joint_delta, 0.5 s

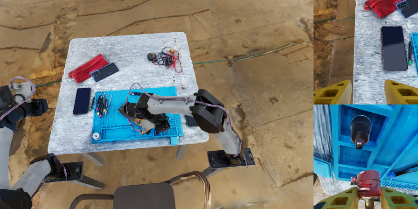R joints 66 126 98 -81 14 -38, 176 -105 63, 8 -39 -92, 96 28 -3, 22. L joints 14 50 49 -47 10 10, 254 435 215, 69 0 -72, 0 -100 0, 35. Camera -168 -43 896, 48 -3 -88, -8 -100 -1

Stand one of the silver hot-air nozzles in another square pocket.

R529531522458525560494 L500500500500500500501
